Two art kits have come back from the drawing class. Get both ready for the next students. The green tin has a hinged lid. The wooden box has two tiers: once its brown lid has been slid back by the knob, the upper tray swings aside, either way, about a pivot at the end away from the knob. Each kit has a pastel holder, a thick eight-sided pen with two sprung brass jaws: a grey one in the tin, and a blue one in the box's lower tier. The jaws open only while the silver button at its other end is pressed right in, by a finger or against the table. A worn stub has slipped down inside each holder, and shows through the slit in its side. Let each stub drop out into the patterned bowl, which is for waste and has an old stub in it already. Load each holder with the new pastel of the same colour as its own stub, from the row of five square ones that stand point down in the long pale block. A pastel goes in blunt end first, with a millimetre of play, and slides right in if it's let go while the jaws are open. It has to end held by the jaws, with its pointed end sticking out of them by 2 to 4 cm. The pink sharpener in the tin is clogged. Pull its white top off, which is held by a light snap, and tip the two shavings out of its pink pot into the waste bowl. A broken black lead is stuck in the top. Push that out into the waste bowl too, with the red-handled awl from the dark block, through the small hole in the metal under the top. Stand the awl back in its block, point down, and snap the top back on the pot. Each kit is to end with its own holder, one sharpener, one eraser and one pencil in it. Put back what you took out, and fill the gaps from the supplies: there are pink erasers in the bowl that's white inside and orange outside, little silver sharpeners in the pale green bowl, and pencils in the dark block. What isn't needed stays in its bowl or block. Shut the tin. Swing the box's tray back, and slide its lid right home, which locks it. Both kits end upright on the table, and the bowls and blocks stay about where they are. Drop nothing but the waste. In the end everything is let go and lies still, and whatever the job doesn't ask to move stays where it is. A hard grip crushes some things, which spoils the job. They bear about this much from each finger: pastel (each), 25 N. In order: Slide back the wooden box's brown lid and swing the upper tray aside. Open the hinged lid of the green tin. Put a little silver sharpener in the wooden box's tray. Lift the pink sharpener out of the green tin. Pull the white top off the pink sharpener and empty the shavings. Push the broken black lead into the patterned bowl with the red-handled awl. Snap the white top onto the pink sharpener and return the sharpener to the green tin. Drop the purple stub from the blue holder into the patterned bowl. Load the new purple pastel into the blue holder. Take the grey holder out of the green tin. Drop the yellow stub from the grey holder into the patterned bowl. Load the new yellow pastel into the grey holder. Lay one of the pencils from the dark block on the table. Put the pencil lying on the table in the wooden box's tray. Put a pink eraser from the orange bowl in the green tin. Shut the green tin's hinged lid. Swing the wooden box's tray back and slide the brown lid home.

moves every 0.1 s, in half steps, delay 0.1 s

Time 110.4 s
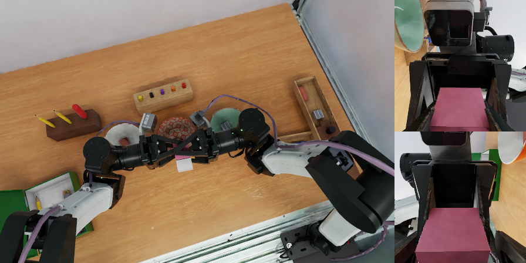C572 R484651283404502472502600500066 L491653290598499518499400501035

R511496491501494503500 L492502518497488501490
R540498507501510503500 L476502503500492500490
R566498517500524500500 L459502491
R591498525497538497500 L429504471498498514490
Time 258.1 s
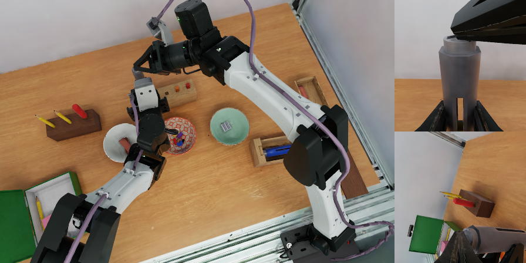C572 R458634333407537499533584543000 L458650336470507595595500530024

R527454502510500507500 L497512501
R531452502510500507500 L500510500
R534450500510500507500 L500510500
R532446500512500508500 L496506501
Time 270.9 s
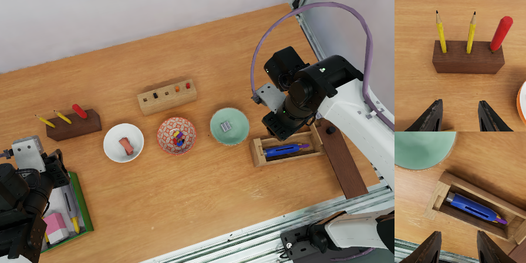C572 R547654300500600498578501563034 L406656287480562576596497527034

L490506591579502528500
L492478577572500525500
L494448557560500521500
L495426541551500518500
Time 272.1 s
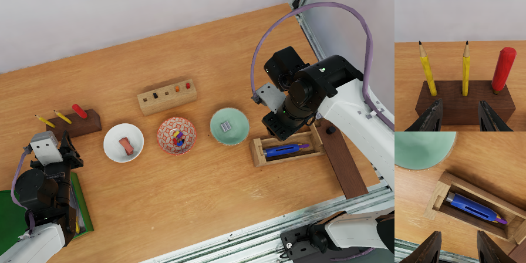C572 R547654300500600498578501563034 L405661301475528593597500526034

L500492500
L500496500
L500496500
hold
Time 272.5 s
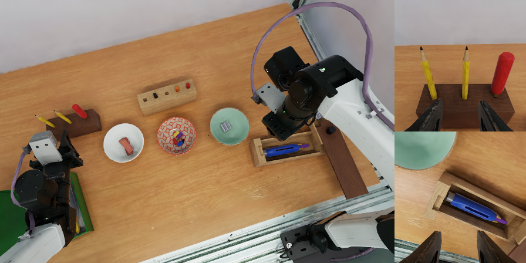C572 R547655300500600498578501563034 L404660301475527593597500526034

hold
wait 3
L500514519
L501526536
L501526536
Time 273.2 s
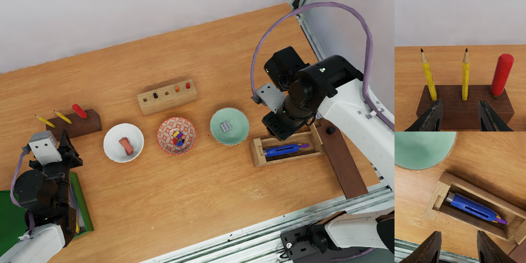C572 R547655300500600498578501563034 L404659301475526593597500526034

L498524539
L495512534
L490504539
L489508541
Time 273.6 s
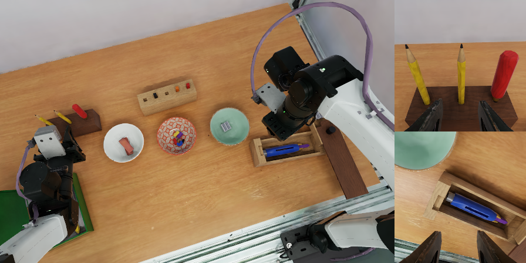C572 R547655300500600498578501563034 L405662306476527593597500525034

L492514539
L491516535
L492514531
L493516529
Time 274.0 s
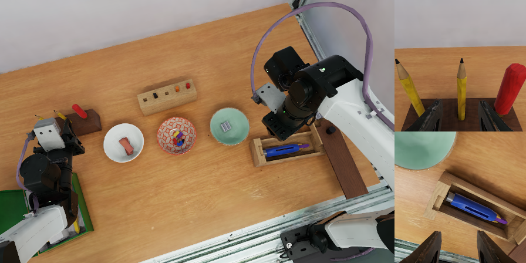C572 R547655300500600498578501563034 L403662310476526593597501525034

L495516522
L495518522
L495518522
L494518525
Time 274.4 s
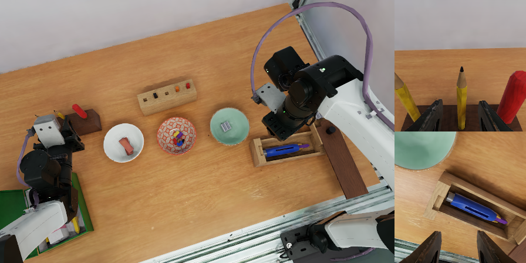C572 R547655300500600498578501563034 L403662312476526594597501525034

L496518520
L498520514
L499520510
L499520510
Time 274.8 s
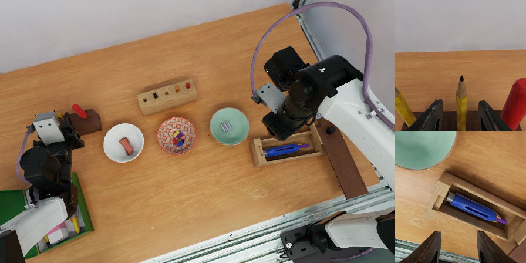C572 R547655300500600498578501563034 L402662314476525594597501525034

L499520510
L499520510
L500518506
L501510503
hold
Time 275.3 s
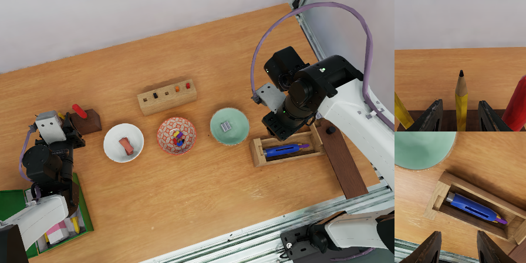C572 R547655300500600498578501563034 L402665315476527593597501525034

hold
hold
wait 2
L500500500500502500472
L500502500500502500472
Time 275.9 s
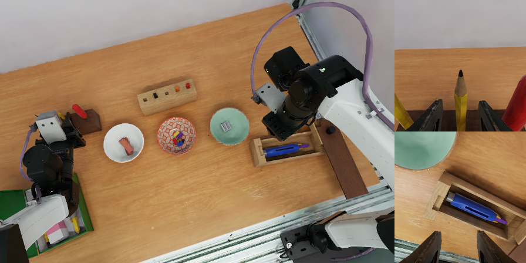C572 R547655300500600498578501563034 L402665315475527593597501525028

L500502500500500500484
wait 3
L500480500
L500458500
L500438500
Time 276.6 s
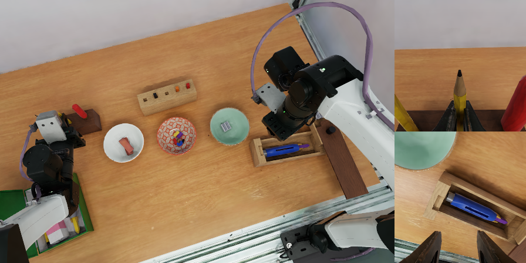C572 R547655300500600498578501563034 L402665315475527593597501525007

L501418498
L501404498
L501404498
L505410485503502499500
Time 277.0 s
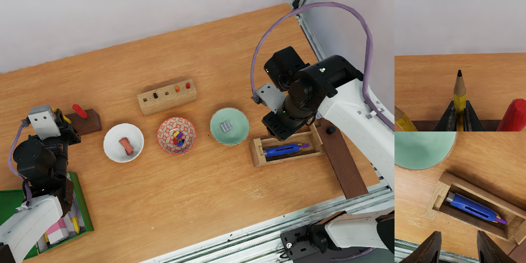C572 R547655300500600498578501563034 L402656316475528593597501525007

L511412472
L552428443484510478500
L591446424465518457500
L624480408444522440500
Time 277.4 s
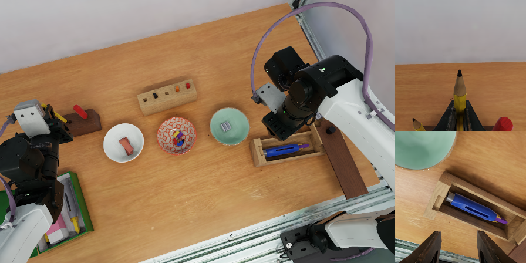C572 R547655300500600498578501563034 L404644312477530593597499524007

L641508402430522431500
L644550393415518431500
L645582381405514430500
L647596369398506438500
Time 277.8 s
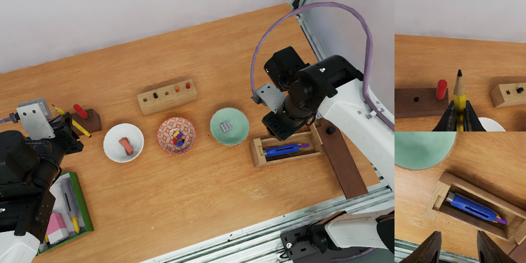C572 R547655300500600498578501563034 L424638303499554584596477516007

L645590362398498446500
L639586362399492455500
L632592364396488463500
L621606365395482475500
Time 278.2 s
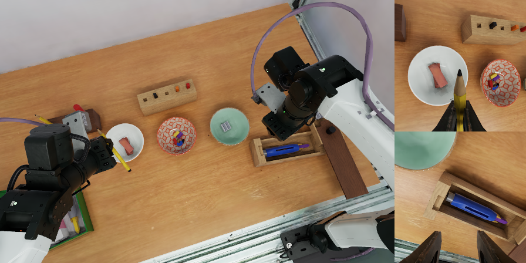C572 R547655300500600498578501563034 L448648288519582555590463524007

L617604365395478485500
L611600370401474495500
L605596374407472502500
L592600383413470510500
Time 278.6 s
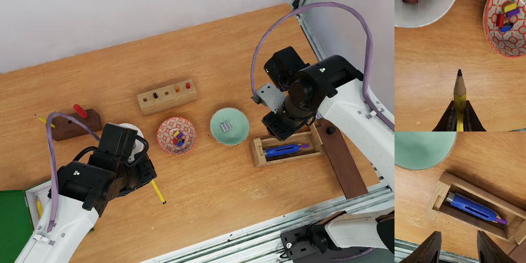C572 R547655300500600498578501563034 L469664273523596514586473543007

L584600390417468515500
L552598416439474514500
L526594437461478511500
L501566456479484506500
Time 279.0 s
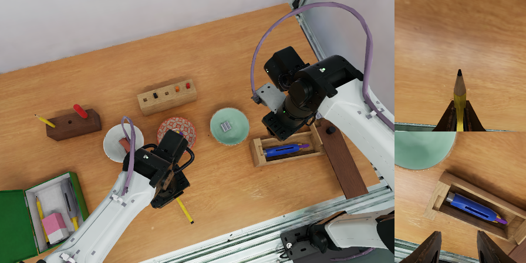C572 R547655300500600498578501563034 L483680261517597484583495556007

L493548470489488503500
L494534479491492501500
L492528479489494501500
L491522476489496503500
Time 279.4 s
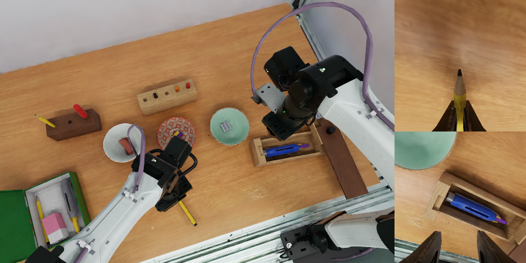C572 R547655300500600498578501563034 L484687260518597482580496559007

L488516471487496502500
L489512469486496504500
L487510469486496504500
L488510467486496504500
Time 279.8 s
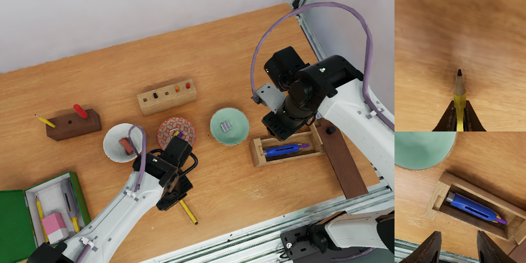C572 R547655300500600498578501563034 L484688260518597483580495560007

L487510469486496504500
L488508471488498505500
L492504479491498503500
L493502483493500502500
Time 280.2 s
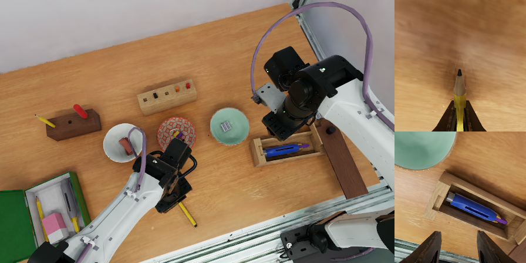C572 R547655300500600498578501563034 L484689258518596480580498561007

L494500487493500502500
L496500492
L499498497
hold
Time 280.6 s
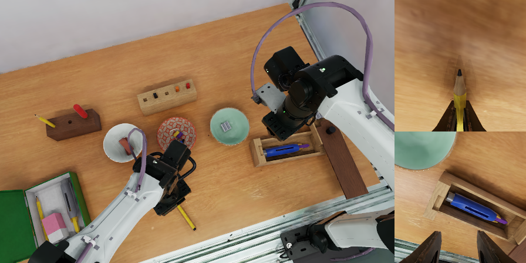C572 R547655300500600498578501563034 L483689256517596477579501561007

L501498504
L503496505
L503496505
L503498505
L503498505
L503498505
L503498505
L503498505
L503498505503500499518
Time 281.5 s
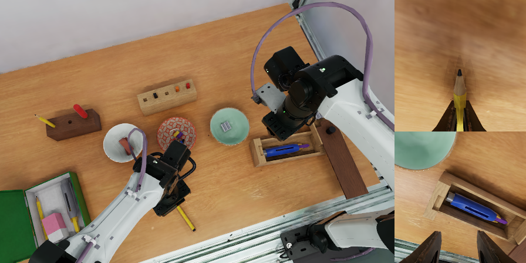C572 R547655300500600498578501563034 L483689255516596476579502561007

L503498505503500499518
L501498504503500499514
L501498504
L501498503
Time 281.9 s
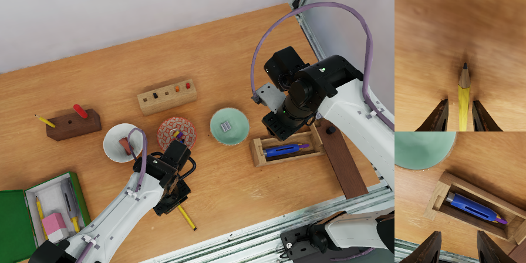C572 R547655300500600498578501563034 L483689255516596477579501561024

L501498503
R458512468500500500490 L501496503
R418522436500500500490 L501492503
R388532411500500500493 L501462503
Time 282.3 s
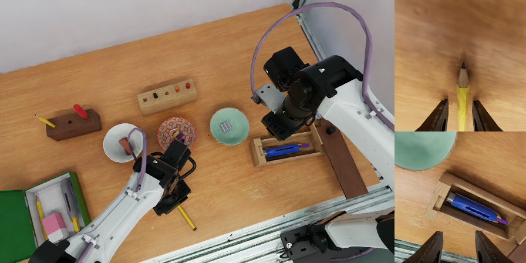C572 R545655298500600498578501563028 L483689256516596477579501561024

R380532403 L501432503
R384528410503512503500 L486404517504498501500
R385530413505516504500 L467388523503498503500
R381536412504516501500 L433394544505494510500
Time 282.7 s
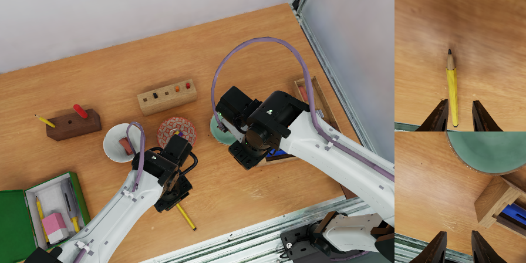C572 R527660283501600498574501568024 L484682259518596480579498561024

R380544409500516500500 L403406559504494514500
R379544413500516500500 L383424572505494518500
R373534417503516503500 L374440577505496523500
R367526417504516506500 L374468579503498524500
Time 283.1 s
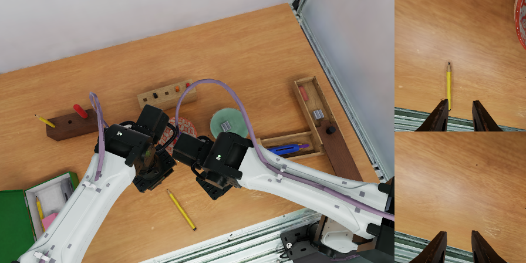C572 R510667267504600497574499567024 L473665273519598490574492567024

R366526413504514506500 L374488577498498525500
R399530434503514505500 L375504582500498525511
R434534458503512503500 L376512586503498524511
R466526481501512503500 L403528559500500521507
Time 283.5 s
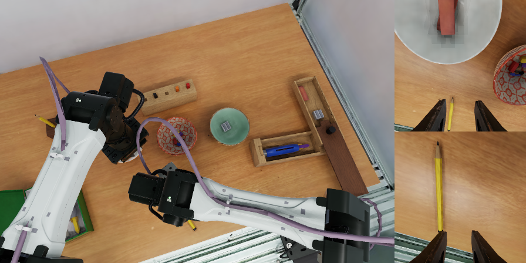C572 R491672254502600499575499566024 L456661290512599497571494570031

R475516492503510503500 L432540535497502516500
R480508498503508505500 L462540509494504513500
R484504499503504505500 L477532507497506510500
R488502498 L481524507498504508500
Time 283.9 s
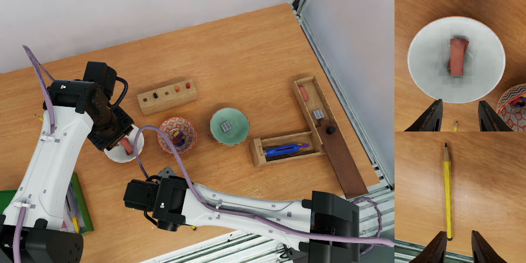C572 R489675253502600499578499563024 L446664296507600497570497571034

R490502497 L484522505498504508500
R492502498 L485522501496502507500
R495500496 L485520501498502506500
R495500496 L485518501498502506500
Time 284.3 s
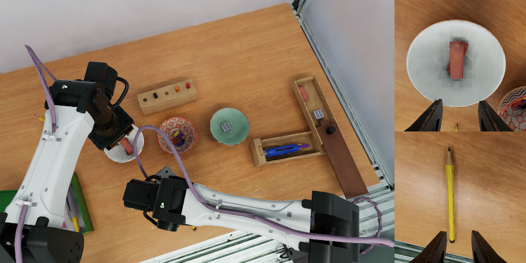C572 R488675253501600499578500563024 L446665297506600497571498571034

R497502497 L485516501498502506500
L485516500496502505500
L490514499
L494510498
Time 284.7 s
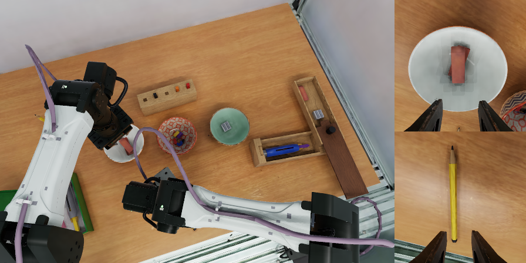C572 R488675252500600499578500563024 L445666297504600497571499570034

L499504497
hold
hold
hold
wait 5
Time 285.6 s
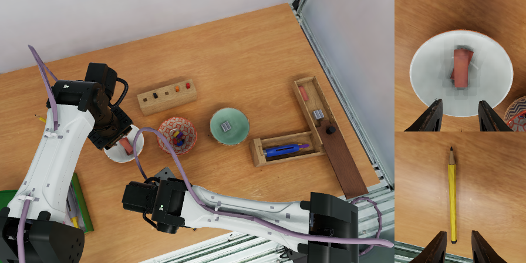C572 R488676252501600500578500562024 L444667297503600496572500570034

hold
R489508496500500500508 L508508501500498500507
R477518493500500500508 L514518502500496500507
R479522493500500500505 L514526502500496500505
R487522494 L513530506
R497518497 L510544509
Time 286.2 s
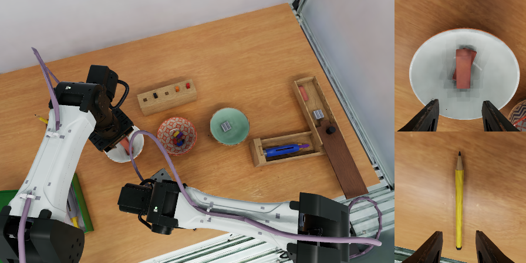C572 R485678252501600500578499563032 L444670296503600494571502570040

R499514497 L509554511
R503514499 L510546514506498500500
R507528498 L510540516508498501500
R511540497 L512534516509498499500
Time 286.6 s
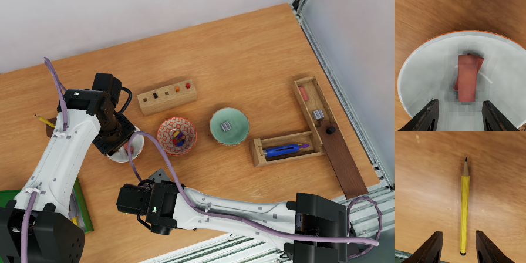C572 R483679252499600500578501563032 L444677295503600493571503570041

R514548496498502493500 L510534514506498500500
R514542496498502493500 L510522514506498500500
R511534497 L511518512506498500500
R514530496 L510520507
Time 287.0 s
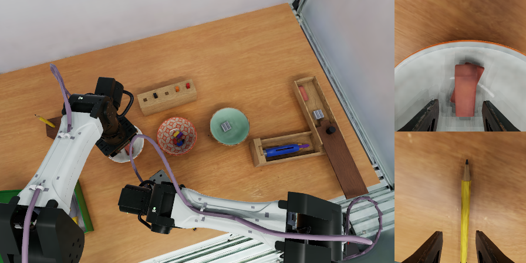C572 R483683252500600500578500563032 L444681296503600495571502570041

R516530497 L510522503
R518528497 L509516505
R518528497 L510508507
R518530495 L510504509
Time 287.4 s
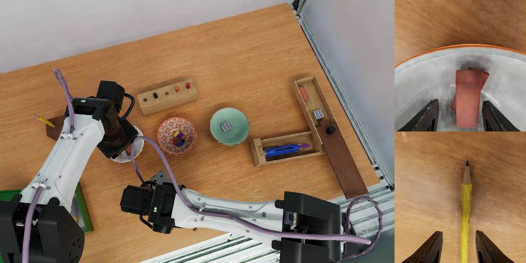C572 R484686252499600500578501562032 L444684295503600494571502570041

R520530496 L510500509
R518524495 L510500507
R516518497 L510500507
R516516497 L509500505
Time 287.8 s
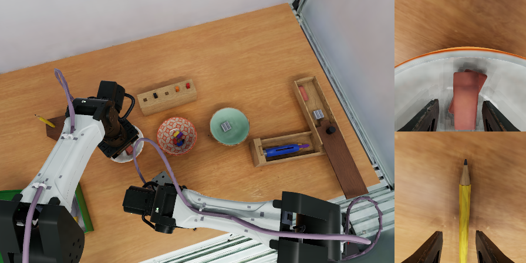C572 R484688252499600500578501562032 L444684296503600495571501570041

R516516497 L505500504
R518514497
R516512497
R509506499
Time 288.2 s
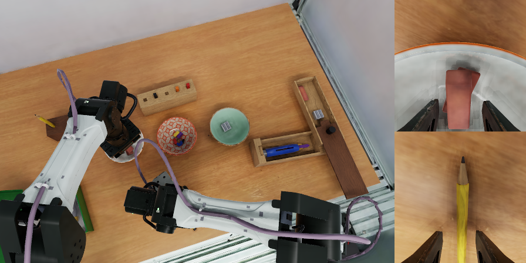C572 R485689251500600500578500562032 L445684296503600496571500571041

R504502499
hold
hold
R501500498500500500468 L498500499500500500470
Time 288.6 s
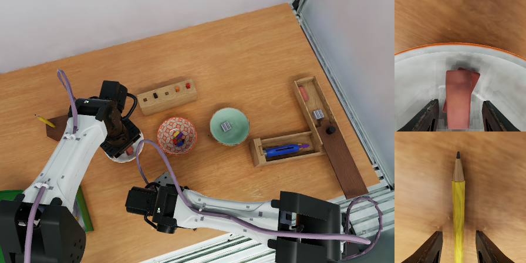C572 R486689251501600500578499562032 L445684296503600496570500571041

R501500498500500500468 L498500499500500500470
R501500498500500500484 L498500499500500500481
R500500500500500500494 L500498500500500500494
R500500500500500500494 L500498500500500500494
